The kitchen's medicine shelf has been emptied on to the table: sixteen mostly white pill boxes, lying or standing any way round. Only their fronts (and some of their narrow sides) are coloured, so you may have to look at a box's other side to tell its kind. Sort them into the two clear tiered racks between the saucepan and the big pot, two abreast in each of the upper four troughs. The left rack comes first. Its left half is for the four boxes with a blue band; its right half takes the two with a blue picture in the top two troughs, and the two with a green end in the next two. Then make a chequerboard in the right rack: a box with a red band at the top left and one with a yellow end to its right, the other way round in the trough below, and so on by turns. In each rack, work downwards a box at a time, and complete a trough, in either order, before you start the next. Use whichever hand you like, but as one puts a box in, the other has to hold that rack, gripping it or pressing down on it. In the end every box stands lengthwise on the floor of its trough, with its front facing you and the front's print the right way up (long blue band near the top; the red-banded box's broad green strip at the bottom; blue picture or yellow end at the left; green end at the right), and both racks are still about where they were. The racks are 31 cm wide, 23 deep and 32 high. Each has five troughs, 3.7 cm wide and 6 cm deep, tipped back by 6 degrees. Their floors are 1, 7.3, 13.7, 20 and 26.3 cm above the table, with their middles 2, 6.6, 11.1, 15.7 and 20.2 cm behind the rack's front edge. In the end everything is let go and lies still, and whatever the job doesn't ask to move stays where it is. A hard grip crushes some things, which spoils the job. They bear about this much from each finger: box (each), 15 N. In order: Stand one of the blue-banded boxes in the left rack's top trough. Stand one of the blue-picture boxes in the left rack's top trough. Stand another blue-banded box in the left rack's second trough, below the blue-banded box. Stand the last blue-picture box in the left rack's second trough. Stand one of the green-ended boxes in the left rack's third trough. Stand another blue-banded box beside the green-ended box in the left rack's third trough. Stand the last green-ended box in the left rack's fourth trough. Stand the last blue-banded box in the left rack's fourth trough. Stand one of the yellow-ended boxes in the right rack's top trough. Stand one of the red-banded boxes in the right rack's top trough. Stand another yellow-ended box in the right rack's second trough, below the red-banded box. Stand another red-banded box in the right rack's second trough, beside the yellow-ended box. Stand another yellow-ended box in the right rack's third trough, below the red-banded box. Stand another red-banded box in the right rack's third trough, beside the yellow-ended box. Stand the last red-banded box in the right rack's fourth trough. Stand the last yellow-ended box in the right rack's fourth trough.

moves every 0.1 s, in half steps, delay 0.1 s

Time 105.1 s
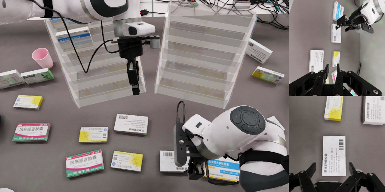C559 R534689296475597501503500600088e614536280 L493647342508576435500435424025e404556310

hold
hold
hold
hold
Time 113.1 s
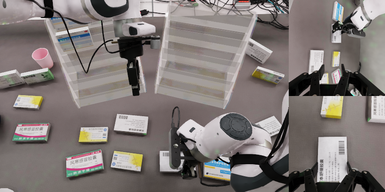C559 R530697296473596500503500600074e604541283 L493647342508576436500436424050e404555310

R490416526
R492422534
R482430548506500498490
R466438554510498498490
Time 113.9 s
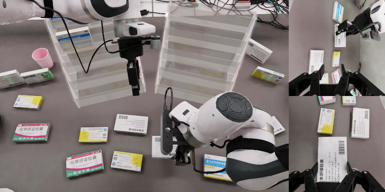C559 R522678307473596511502490599074e615534277 L493647342508576436500436424050e404555310

R450468546534498500490
R446466556540498500490
R438462570546498500490
R432460578550500500490
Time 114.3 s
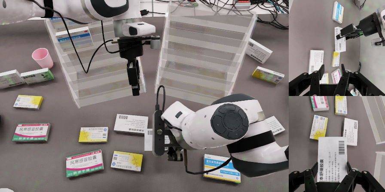C559 R515672312472592528502471596074e613534274 L493647342508576436500436424050e404555310

R428462580552500498490
R428466578552498498490
R428470576550498496490
R432476578548498496490
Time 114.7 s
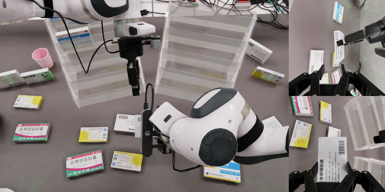C559 R508664321472582550502448585074e610535272 L493647342508576436500436424050e404555310

R440476576548500494490
R448480572544500494490
R458488558534500494490
R468490548522500496490
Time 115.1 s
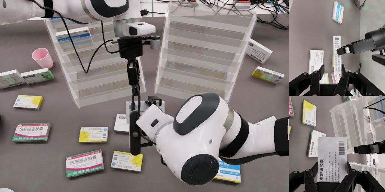C559 R501656331474566570501427569074e606536272 L493647342508576436500436424050e404555310

R478492542512498496490
R484492540508498498490
R488500534506498496490
R490500530504498496490
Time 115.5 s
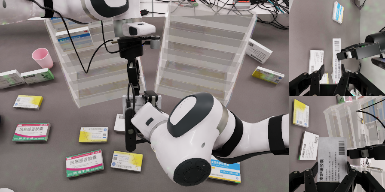C559 R500653335474563573502425566074e605537272 L493647342508576436500436424050e404555310

R490500528504496494490
R492496530504496494490
R492496530504496494490
R494494530502496494490
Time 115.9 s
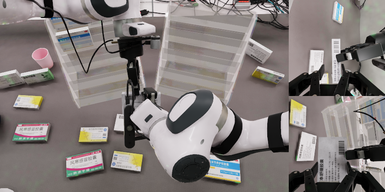C559 R499652337474562574503424565074e605537272 L493647342508576436500436424050e404555310

R496494528502496494490
R498498524502496494490
R498504520500496494490
R498506516500496494490
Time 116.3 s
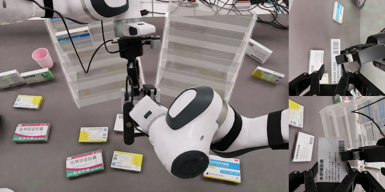C559 R499650338474561575503423564074e606537272 L493647342508576436500436424050e404555310

R498508514500496494490
R498508514500496494490
R498508514500496494490
R496508514
R494510508
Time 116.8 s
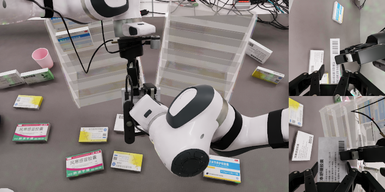C559 R499650340474561575500423563074e606537272 L493647342508576436500436424050e404555310

R492510504
R492512500
R492510498
R494508498
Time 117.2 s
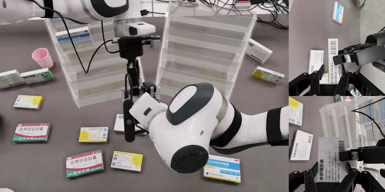C559 R499651340474562574499423564074e606537273 L493647342508576436500436424050e404555310

R496504500
hold
hold
R500496498
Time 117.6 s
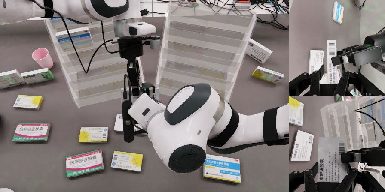C559 R498651340474562574499423564074e605537274 L493647342508576436500436424050e404555310

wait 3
R504498500
R504498500
R504498500
R504498500
R504498500
R504498500
R504498500 L500500500500500500471
R504498500 L500500500500500500471
R504498500 L500500500500500500473
R504498500 L500500500500500500491
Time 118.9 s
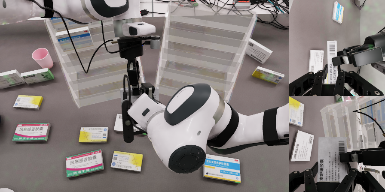C559 R498651340474562574499423564074e605537273 L493647342508576436500436424022e404555310

hold
hold
hold
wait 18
R500498500500502500514
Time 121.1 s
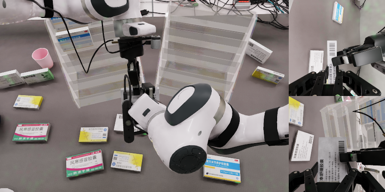C559 R498651340474562574499423564074e605537273 L493647341508576436500436423022e404555310

R500498500500502500514
R500498500500502500514
R498500498500500500506
R496506496 L502496500
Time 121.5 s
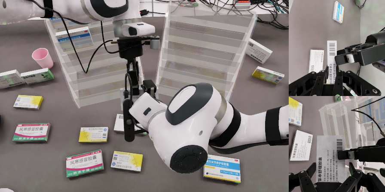C559 R499650341474561575500423564088e606537273 L492647342508576436501436424022e404555310

R494510496 L504494498
R492510496 L504494498
R492508498 L504494498
R492508498 L504494498
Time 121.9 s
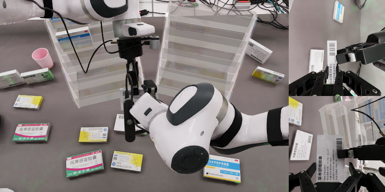C559 R499650340474561575500423564088e606537273 L492647342508576436501436424022e404555310

R494508500 L504494498
R494508500 L504496500
R498498490
R500488480
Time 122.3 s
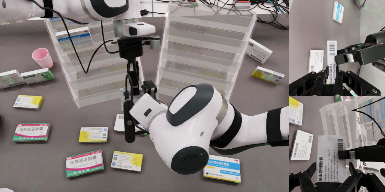C559 R499651340474562574500423564088e606537273 L493647341508576436500436423022e404555310

R504476472 L494508518502494504500
R510468466498500498500 L488516532504488510500
R516468474 L484508544506476522500
R520472484 L482496548508466530500
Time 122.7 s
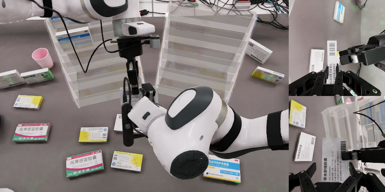C559 R498649336473563573500424565088e606536272 L491647344508577437506437423022e404555310

R520478492 L484482548510460534500
R520486496 L484470542510458536500
R518488496 L482462538512458538500
R518488496 L480458534512458538500
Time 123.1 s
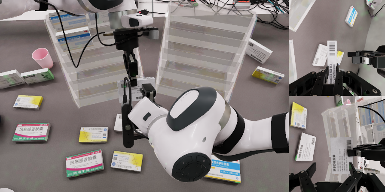C559 R498648335474563573500424565088e608536271 L490644351509581442532443424022e403554309

R518498510496492490500 L478456532512458538500
R518510522490482484500 L478458530510458538500
R512530542484476480500 L476460530510456536500
R508548560480472478500 L478460532510456536500
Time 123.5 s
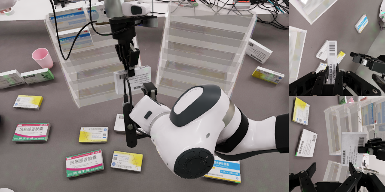C559 R501649337474566570490426566088e609535272 L487637356507585448557454432022e403552306

R500560570478470478500 L478462534510456534500
R490570574478470480500 L478462536512454534500
R478574574478468480500 L478464538512454534500
R470578574478468482500 L478466538512454532500
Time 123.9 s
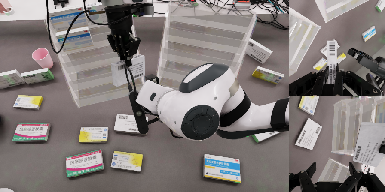C559 R505654346474575561473434570088e609536276 L485631360506589454575466443022e403550304

R466580574478466484500 L480468540512454532500
R466580576478466486500 L480470542512452530500
R466580576478464488500 L482474538512452530500
R466580574478464490500 L484480534512452528500
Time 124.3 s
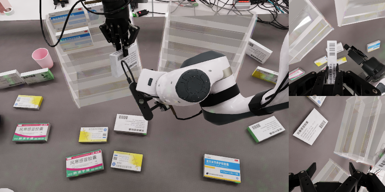C559 R505665357475585547452447570088e605542288 L482625367503592461592482465022e404550303

R466580570480464492500 L486482530512452528500
R466582568480464492500 L486484528512450528500
R464582558480464494500 L486486528512450526500
R466580552478466494500 L486486528514450526500
